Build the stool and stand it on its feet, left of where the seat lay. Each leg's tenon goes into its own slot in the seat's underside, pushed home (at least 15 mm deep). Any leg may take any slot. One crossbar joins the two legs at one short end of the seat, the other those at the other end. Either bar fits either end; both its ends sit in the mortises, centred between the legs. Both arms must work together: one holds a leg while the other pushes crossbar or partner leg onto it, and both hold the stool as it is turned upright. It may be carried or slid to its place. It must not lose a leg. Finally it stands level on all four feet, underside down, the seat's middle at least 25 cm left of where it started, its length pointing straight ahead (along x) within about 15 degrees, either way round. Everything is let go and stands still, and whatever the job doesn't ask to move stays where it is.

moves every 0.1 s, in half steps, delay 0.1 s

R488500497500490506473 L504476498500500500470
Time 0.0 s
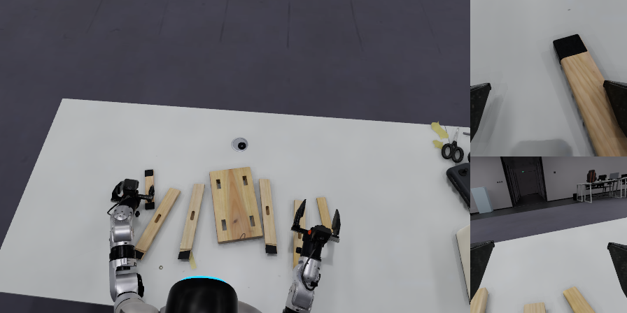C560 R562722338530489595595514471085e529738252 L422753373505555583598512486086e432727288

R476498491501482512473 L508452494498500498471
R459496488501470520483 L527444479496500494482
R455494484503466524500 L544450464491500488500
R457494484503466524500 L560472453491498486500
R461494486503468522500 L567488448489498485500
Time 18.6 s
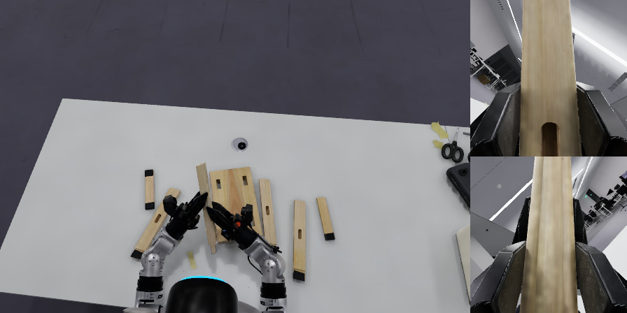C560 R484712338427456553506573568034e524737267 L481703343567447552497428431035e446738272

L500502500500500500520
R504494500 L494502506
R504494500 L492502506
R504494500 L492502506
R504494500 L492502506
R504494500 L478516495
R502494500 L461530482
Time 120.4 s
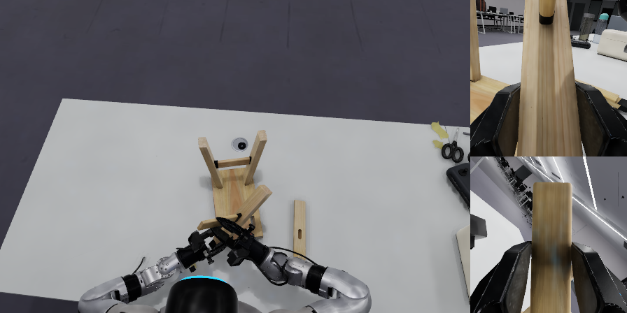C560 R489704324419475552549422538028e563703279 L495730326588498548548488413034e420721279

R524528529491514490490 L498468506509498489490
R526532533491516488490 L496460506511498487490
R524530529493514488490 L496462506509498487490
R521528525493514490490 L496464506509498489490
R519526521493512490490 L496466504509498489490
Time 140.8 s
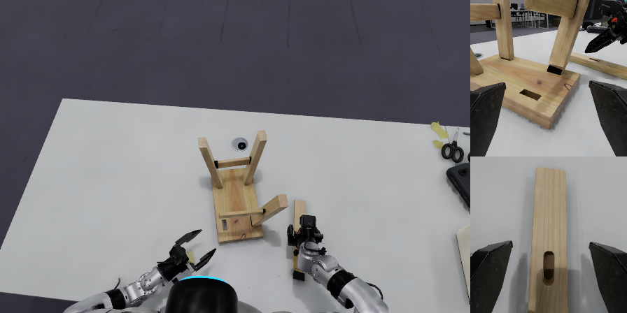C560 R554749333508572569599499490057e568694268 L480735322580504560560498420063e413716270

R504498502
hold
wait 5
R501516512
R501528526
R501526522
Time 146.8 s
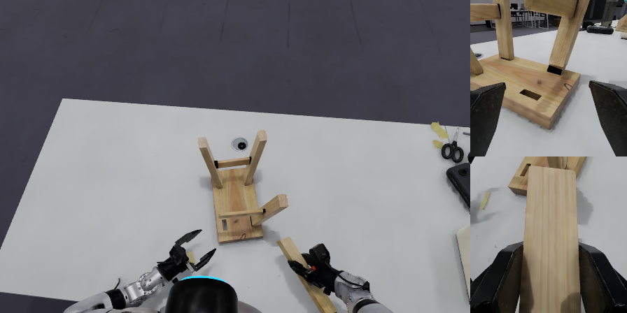C560 R541733309439558554578534552034e561667257 L480735322580504560560498420063e413716270

R430460500521478527490
R428460502521478527490
R454474500515486519490
R454472502515484519490 L500494492500510496495
R446468503517482521490 L497488484498520494495
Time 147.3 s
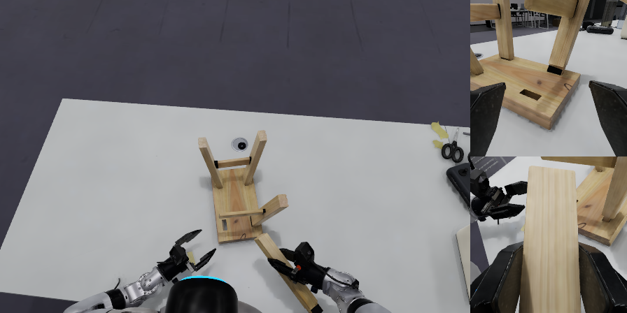C560 R526726310422538550562538569034e564671257 L480735321580504559559498420063e413716270

R428460504521476527490 L493482476495530490500
R426458504521476527490 L493480472495536490500
R454472504515486515490 L495486482496526492500
R456474502513486515490 L493486480496526492500
R446470503517484519490 L493484474493532490500
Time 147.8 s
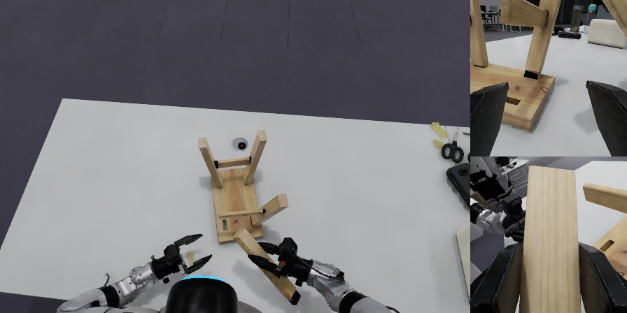C560 R512718312410516540543536583034e567679259 L480732317591500541540493409059e411712272

R456476502513486517490 L491488484496524494500
R454476502513484515490 L491486482496526492500
R448470505515482519490 L491484476496532492500
R432462506521478525490 L491480474495536490500
R440468505519482521490 L493482476494532492500
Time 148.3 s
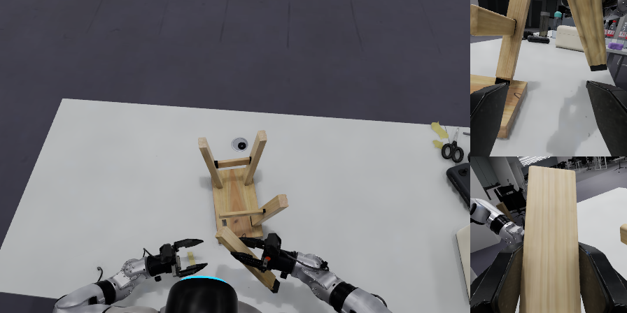C560 R499710313404496528525530592034e568690264 L479728311598495517517489402059e411710274

R456476504515486515490 L493488482494524494500
R466480504511490511490 L503490490496518496500
R470482504509492512490 L510492495496512498500
R472484503509492512490 L516494497498510498500
R478486503509494510490 L514494495498508498500
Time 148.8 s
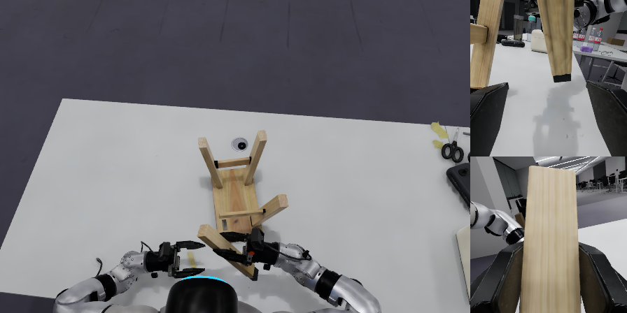C560 R488704314403482516512522597034e566701272 L480725308600492501500486401059e411709276

R482490503506494506490 L514494495498506498500
R490494501 L508496498
R492496500500498504490 L510496499
R490494501500498506490 L514496501
R488492501502496506490 L518496501
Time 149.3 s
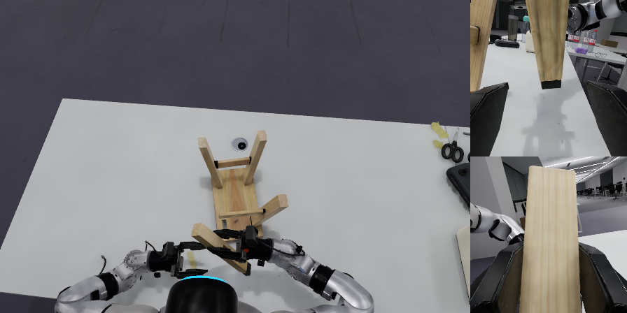C560 R485703314403478511507519598034e564704275 L482725307600491498497484401059e412709277

R488492501504496506490 L518496499502504500500
R492496500 L514498499
R496496498 L508498500
L504500502
hold
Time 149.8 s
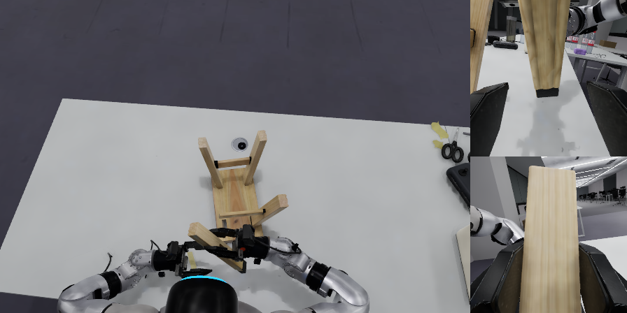C560 R483702315403476509505517598034e563706277 L485724307599490497496484401059e412710278

hold
hold
hold
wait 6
L514496499
L530490498500502502500
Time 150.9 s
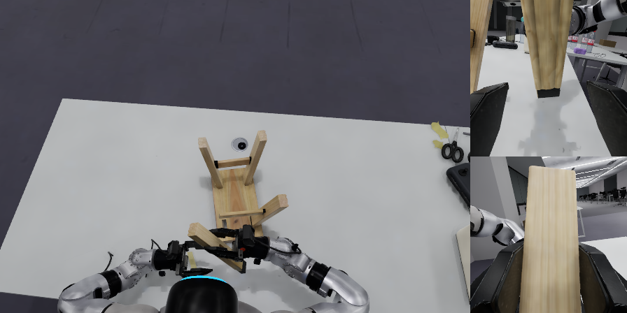C560 R483701314403476509505517598034e563706277 L485724308600491497495485401059e413710278

L526490497
L526492495
L526494497
L528492497
L522494495500502500500
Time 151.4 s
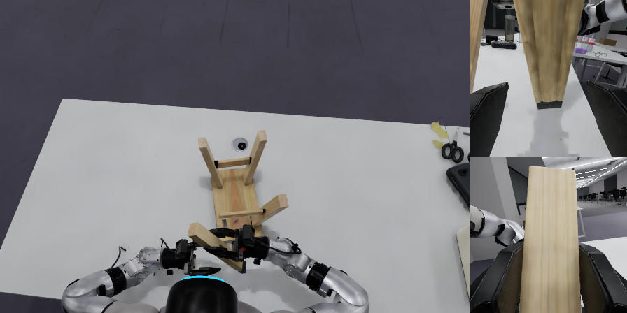C560 R483701314403475509505517598034e563706277 L491722308600492496495485401059e414711280

L518496495
L518496497
L518494497
L514494497
L512496495
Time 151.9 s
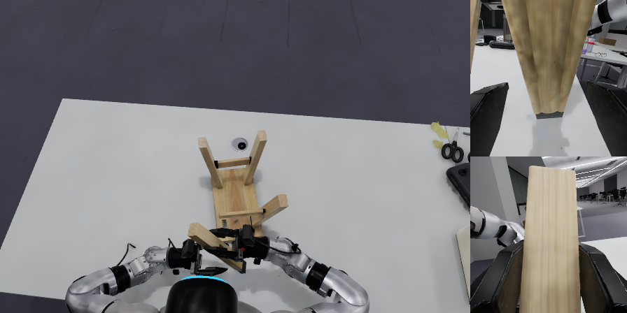C560 R483701314403475509505517598034e563706277 L495722308600492496495485401059e415712282

L512496497
L508496498500502500460
L504496498500502500460
L502496498500502500460
L502496498498500500467
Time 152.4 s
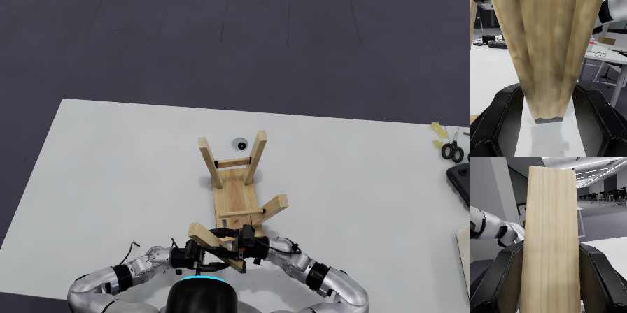C560 R483701315403475509505517598034e563706277 L496722307600492495494485401034e416713283

L502496498498500498467
L500498498498500498467
hold
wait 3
R498500500500500500523
R498500500500500500523
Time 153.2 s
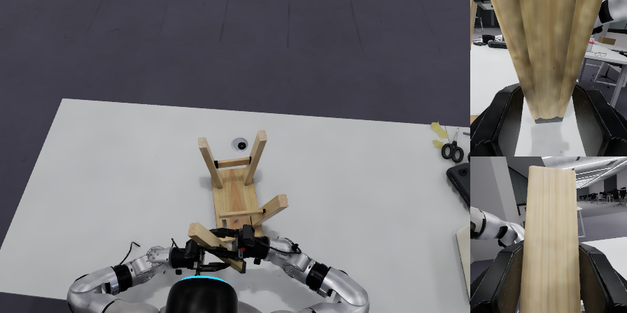C560 R483701314404475509505517598035e563706277 L496722307600493495494485401034e416713283

R500500500500500500520
hold
hold
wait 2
R524510501
R546516498
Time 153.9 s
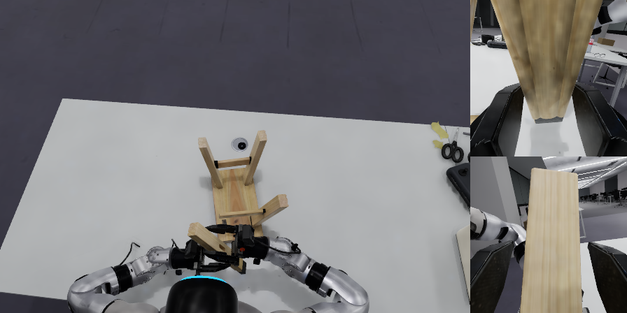C560 R483701314404475508504517599055e563706277 L496722307600492495494484401034e416713283

R568522494506506498500
R576520492514508497500
R571524486524512493500 L481502523508494506490
R563526481531514488500 L462508546515490511490
R539518484526510491500 L464508544513490511490
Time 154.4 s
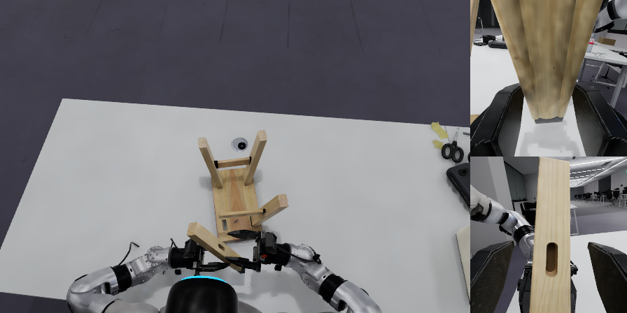C560 R497707312403478512510511599055e567702268 L495722308600494496495486401034e415712283

R533514486526510491500 L463506550513490511490
R533518486526512491500 L457508556515490513490
R539524484525514489500 L448510569519486515490
R541526482529514488500 L456514578515486515490
R545528482531516486500 L466516586513486515490
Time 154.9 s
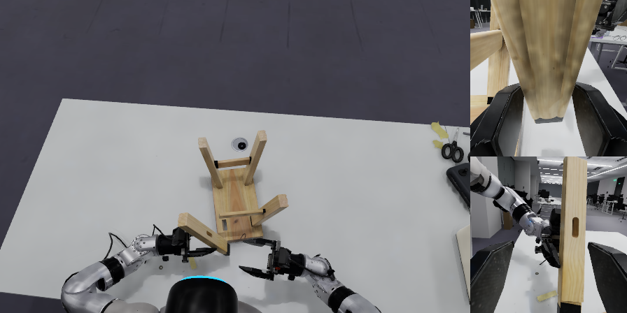C560 R506710308403482517519492598055e568699262 L486724319600503503503496400034e414709283

R539524484527514489500 L478514577509488512490
R545526482529516486500 L494520568503488510490
R551530479533518484500 L507522564498490508490
R553534481537522482500 L517524549498492506490
R547530485539522480500 L516526533500494506490
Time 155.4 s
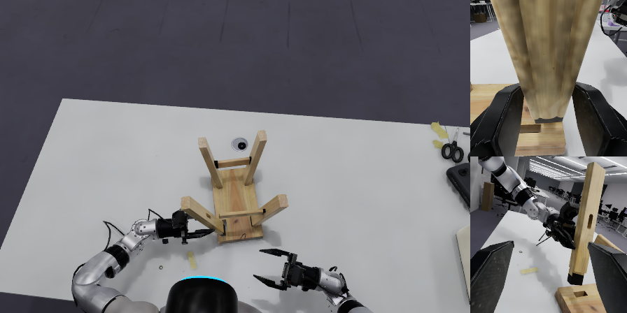C560 R516715304404486526529469590055e568700257 L486728332599509509510499400034e418711288

R528524499537522480500 L509522518
R515520511537522478500e490530462 L507516512
R499516524535522476500e486536463 L501506510
R498512536535526474500 L500502508
R494510538535524474500 L498500508
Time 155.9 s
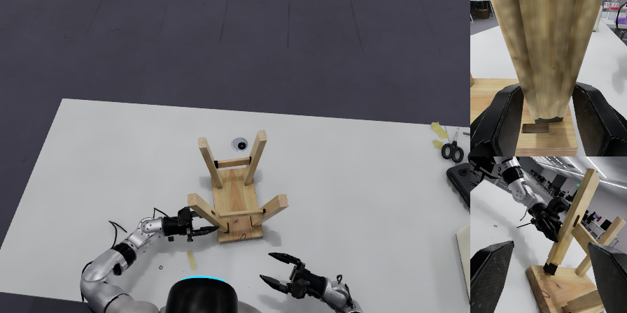C560 R520718304408490538537442572055e566706250 L488731334599510511511498401034e421713290

R492510536533526476500 L498498506
R494512536531526476500 L498498506
R494512534531526474500 L498498506
R494512536531526476500 L498498506
R494512534531528476500 L498498506
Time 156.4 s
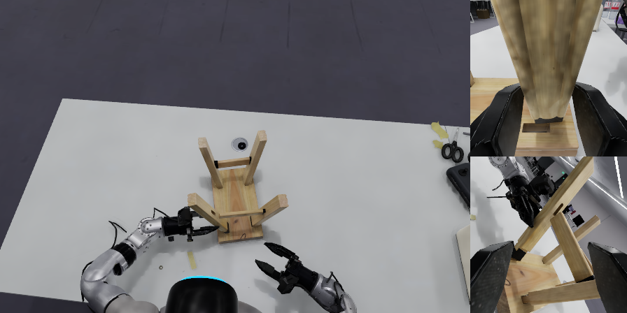C560 R517718310415492552536420547055e561714246 L488732335599510511512498401034e421713291

R494512534531528476500 L498498506
R494512534531526476500 L498498506
R494514532531526476500 L498498506
R492512532531526478500 L498498504
R492510530531524478500
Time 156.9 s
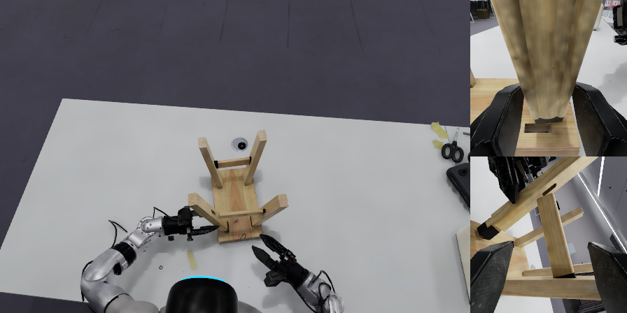C560 R515719317425490566529406519055e553724244 L488731335599511511511499401034e421713291

R491508528527520481500
R493508520519516483500
R495508516515514487500
R495506514515512489500
R493504514516512491500
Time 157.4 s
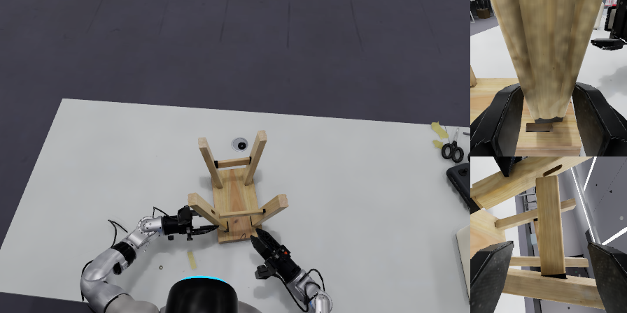C560 R513720321434486573518402498055e546730245 L488731335599511512512500401034e421713291

R493504510514510491500
R492502508512508493500
R492502508512506493500
R494500504508504498500
R496502500
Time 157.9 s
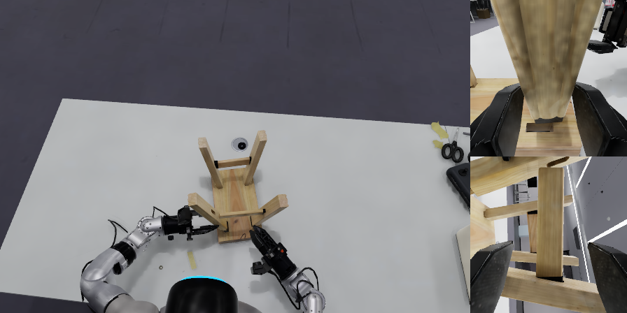C560 R511721324437483576511401487055e542732246 L488731335599511512512500401034e421713291

R496502498
R496502498
R496500496
R496500496
R496500496
R496500496
R496500496
R496500496
R496500496
R496500496
R496500496
R494500496
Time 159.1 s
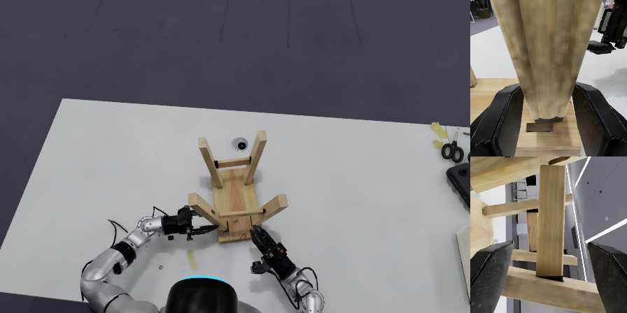C560 R511721324438483577510401486055e542733246 L488731335599511511512500401034e421713291

R496500498
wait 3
L500506498500502502490
L502512496502506504490
R491496511 L500516498502506504490
R479494521498502500500 L500518498500504504490
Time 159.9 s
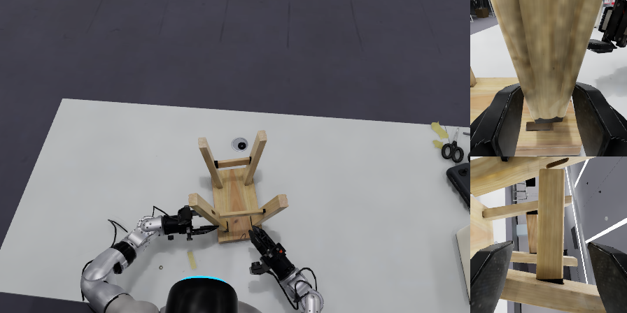C560 R511721324438482576512402486055e541733246 L488732335599512510510501401034e422713291

R470492534 L496516500
R468490536498502500500 L496514502
R470494532 L494510504
R475498527 L492508506
R479500523 L490508509
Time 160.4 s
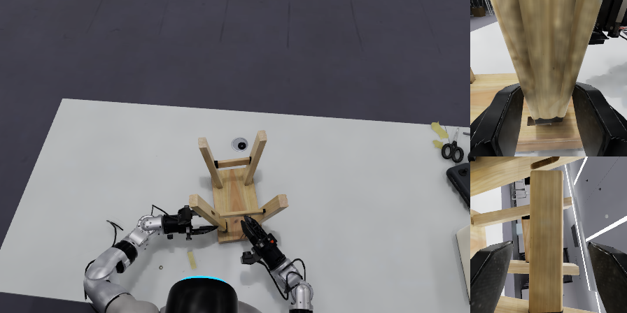C560 R505719330439482577513402487055e538735251 L487734335599513508508502400034e423714292

R483500521 L491508511
R487502515 L493508512496498502490
R489502511 L495506514
R492502506 L497506510502496504490
R494500504 L500508504506496504490
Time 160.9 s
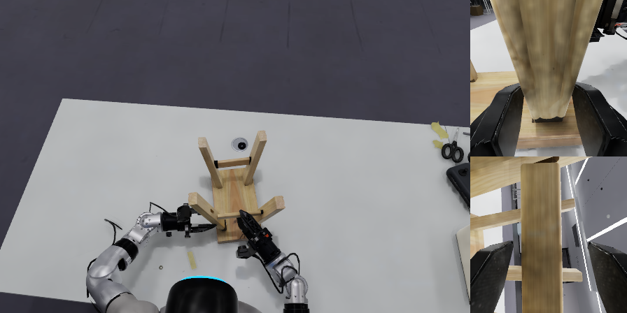C560 R503718333439482578513402487055e537736254 L486734337599514508508502400034e424714293

R496500502500500498460 L504508496510496505490
R496500502500500498460 L506510492514496505490
R496496500502500500460 L505510490514498505490
R498486500506498504473 L505508490514498505490
R498486500506498502473 L505508490512498503490
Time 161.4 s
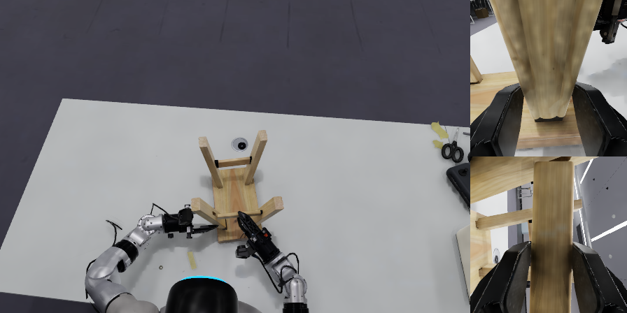C560 R502720334440485578511401490028e537736254 L487735336598516511509511401034e423714292

R496490500504498500473 L505506490508498504490
R498490500 L504506494
R496490500 L502506494
R496490500 L502506496
R496490500 L502506496
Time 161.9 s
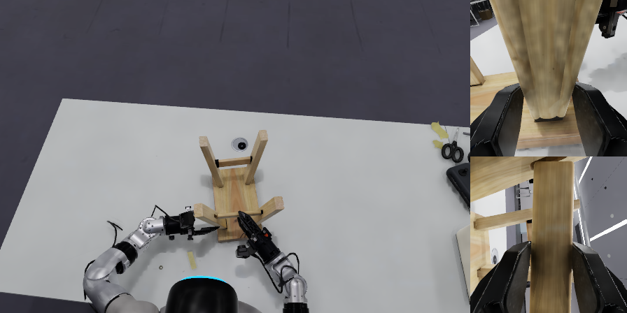C560 R503720334440485578511401489028e537736255 L488735335598518513510517402034e422714291

R496490500 L502506496
R496490500 L500504496
R498490500 L502504496
R498492500 L500504496
R498494500 L500504496
R498494500 L500504496
R500496500 L500504496
R500496500 L500504496
L500504496
L500504496
R500496500 L500504496
R500496500 L500504496
L500504496
L500504498
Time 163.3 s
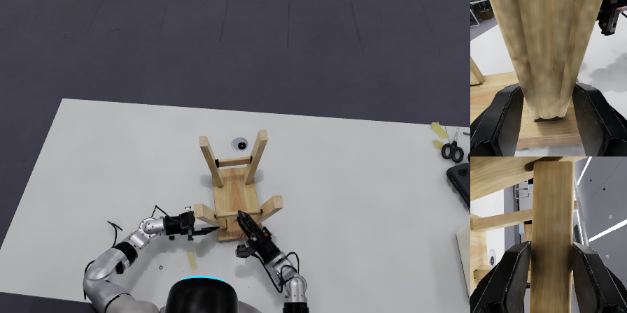C560 R502719334439484578511401488028e537736255 L488735335597518514511517402034e422714291

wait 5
L502502498
L502502500500500502490
R500500500 L502502500500500504490
R500502500 L504500500498500506490
R500502500500502498490
R500504500500502496490
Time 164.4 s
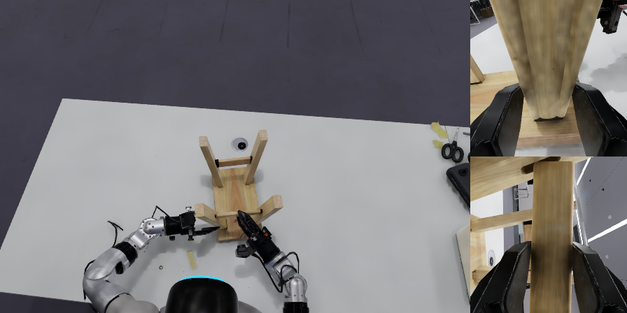C560 R502719334439483578511401488028e537736255 L488735335597519514511516402034e422714291

R500506502500502494490 L504498500502502504490
R500510502500502492490
R500510502499502490490 L502498500500502504490
R500512502499502490490
R496518500495500488490 L504498498
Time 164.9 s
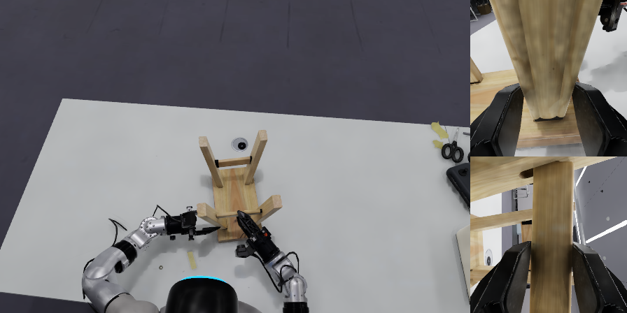C560 R502718334439483577509401486028e537736255 L489735335597521513510516402034e422713292

R494526498493500488490 L504498498
R492526498491498490490 L506498498
R492528496491498490490 L506498496
R492528496491498490490 L508496496502504502490
R488528495491496490490 L508496496
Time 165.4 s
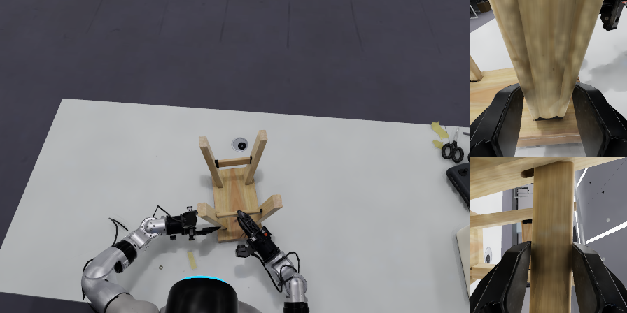C560 R502719334439485578507401486028e537736255 L489736336596522514511516402034e422713292

R488526495492496492490 L508496494
R488524495492496492490 L510494493
R486520493494494494490 L510494493
R486518493494494494490 L512494493502506498490
R488516495494496494490 L510494493502506498490
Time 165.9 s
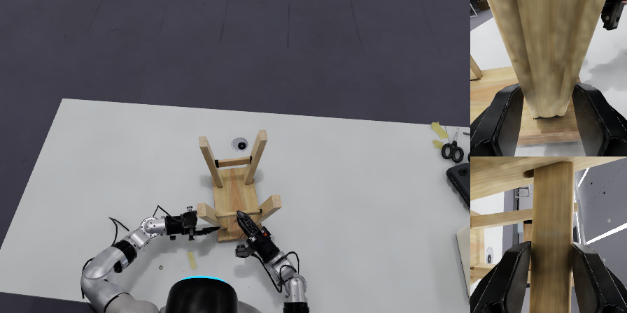C560 R502719334439485578506401486028e537736255 L489736336596523514511516402034e422712292

R492516496496496494490 L508494496
R494514498496498496490 L506494496
R498512498 L506494498502502498490
R498512498 L506494498
R496510498 L506494498
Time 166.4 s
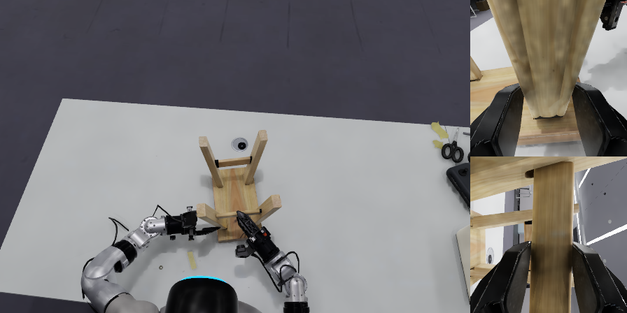C560 R501719334438486577506401487028e537736255 L489736336596523514510516402034e422712292

R496510498 L506494498
R496512498 L506494498
R496512498 L506494498
R496512498 L506494498
R494510496 L504494498
R494510496 L504494498
R494510496 L504494498
R494510496 L504494498
R494510496 L504494498
R496510498 L504496498
R496510498 L504496498
R494510496 L504494498
R494510496 L504494498
R494510496 L504496498
R494510496 L504494498
R496510498 L504494498
R496510498 L504496498
R502510502496502496490 L500496500
R508512504496504496490 L496496504502498498490
R506516504496504492490 L496494504
R504520502497504490490 L498492504502498496490
R504524502495504486490 L498490506
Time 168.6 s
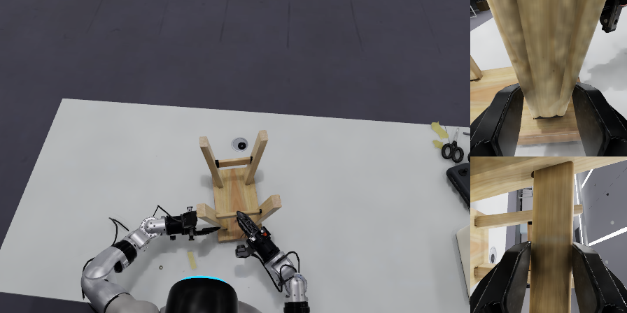C560 R501720334438488578504401488028e538736255 L489736335596523514510516402034e422713292

R506524502495504486490 L498488506504498494490
R504526502493504486490 L500486506504498494490
R504528502491502488490 L502484508504500494490
R504530502491502488490 L504482508504500496490
R504534500489502489490 L504480508506500496490
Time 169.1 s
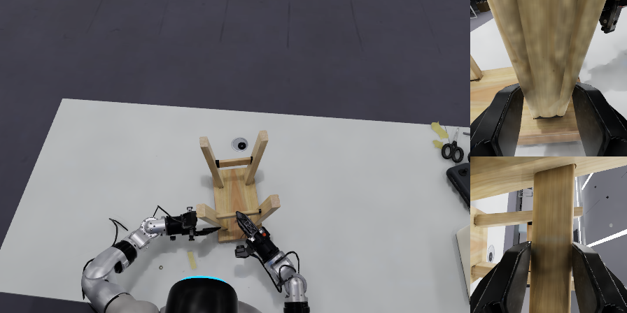C560 R501720334438489578500401486028e538736255 L489736335597522514510516402034e422713292

R500530500491500490490 L506480506
R498526498492500492490 L508482506504500498490
R496524496492498494490 L508482504504500500490
R494520494494498494490 L510482503504502502490
R494516494494496496490 L510484501
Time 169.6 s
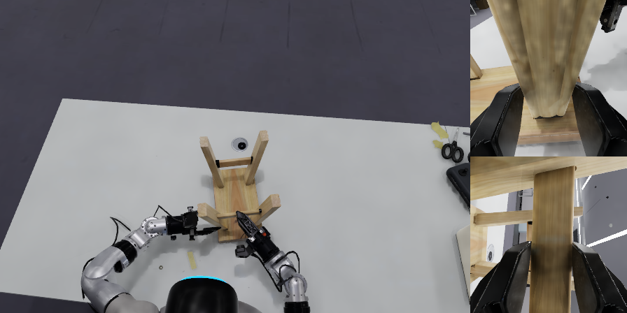C560 R501720334438489578500401486028e538736255 L489736335596524514510515402034e422712292

R494512494496496498490 L508486502504502502490
R494508494496496500490 L508488502502502502490
R494504496498496502490 L508490502502502502490
R494506496 L506490502
R494506496 L506488502
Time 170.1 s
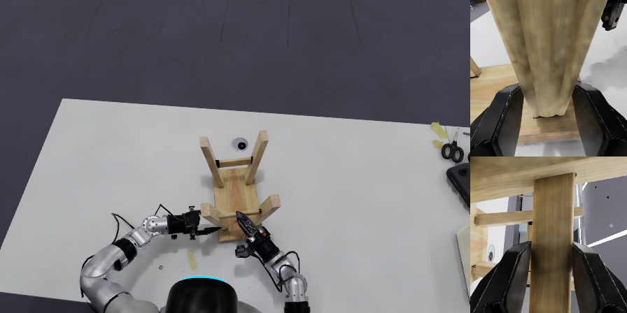C560 R501721334438489578500401486028e538736255 L490736335595528513509515402034e421711293

R494506496 L506488502
R494506496 L506488502
R494506496 L504488502
R494506496 L504488502
R494506496 L504488502
R496506496 L504488502
R496506498 L504488502
R498506498 L504490502
R498506498 L504490502
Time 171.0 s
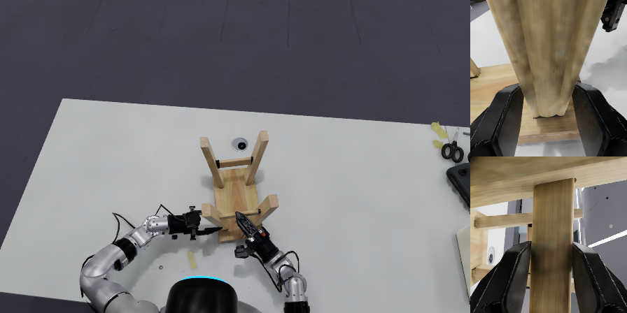C560 R500721334437489577501401486028e538736255 L490736335595528513509515402034e421711293

R502516500498500498490 L502500502502500500490
R504526500496502496490 L502512502500500504490
R506536502496502494490 L502522502498500506490
R508546504494502492490 L500532504496498508490
R510554505491502490490 L498540502495498510490
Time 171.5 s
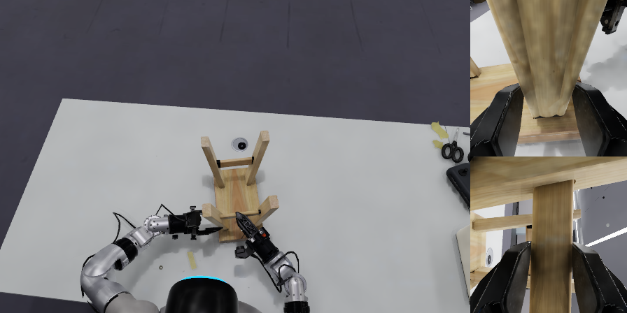C560 R501721334437486577503401484028e538736255 L491737336595528513509516402034e422711293

R510558505491502488490 L496542500495500512490
R510568503485504485490 L492546496493500514490
R512578501477506481490 L488550493491498515490
R512590501471508478490 L485556491489498517490
R514600503465508474490 L483564489485498521490
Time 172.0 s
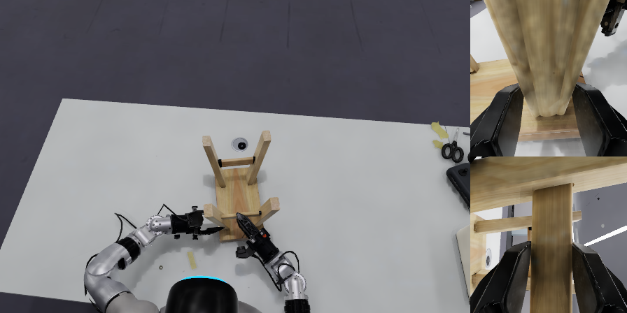C560 R501723334437483575504402481028e538736256 L492739336595529513509517402034e423712294

R514598501467508474490 L483562489487498519490
R514596501467508476490 L483558489487498519490
R514594499467508476490 L483556489487498519490
R516594499467508476490 L483556487487498519490
R516594499467508476490 L483556487487498517490
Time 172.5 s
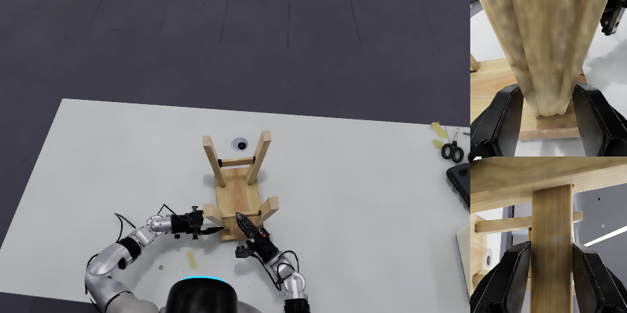C560 R501724334437483576503402481028e538736256 L492739337594530513509517402034e424712294

R516592499467508476490 L483554487487498517490
R512566499477506483490 L487538491489498513490
R510538497485504489490 L492522492492500508490
R506512498494502494490 L496506496496500502490
R504486498502500500490 L500492498500500498490
R504492498 L500494498
R506498498
R506500500
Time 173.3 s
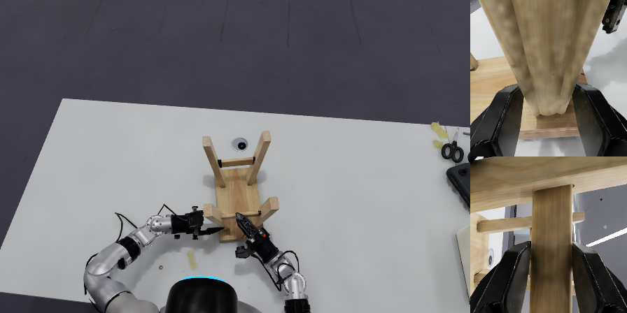C560 R501724334436485576502402482028e539736256 L492739336594531513509516402034e423712294

R504500500
R504502500
R504502500
R504500500
R506500500
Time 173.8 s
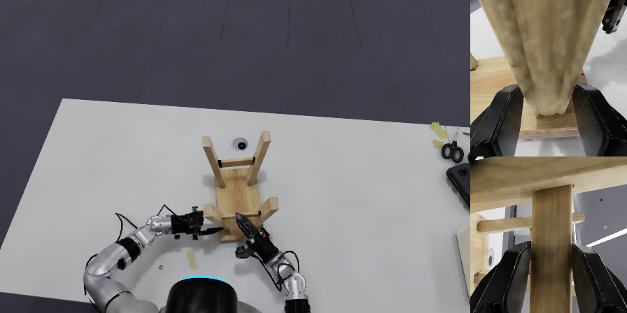C560 R501724334436485576502402482028e539736256 L492739336594531513509516402034e423712294

R506500500
R504500502
R504500502
R504502502
R506502502
R506500502
R506500502
R506500502
R504500502
R504502502
R504502502
R504500502
R504500502
R504502502
R504500502
R504500502
R504500502
R504502502 L500500500500500500523
R504500502 L500500500500500500523
R504500502 L498502502500500500520
R504502502 L488520507494496508500
R504502502 L488520507494496506500
R504500502 L490516505494496506500
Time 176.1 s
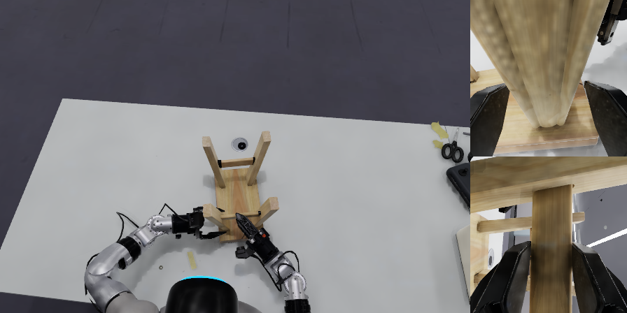C560 R501724334436485575502402482028e539736256 L493737335595528511506518402056e423712294

R504500502 L490516505496496506500
R504502502 L472510501496496506500
R504500502 L456506498496496506500
R512500495500494500490 L444500497496496504500
R517500489500484500490 L444498493494496502500
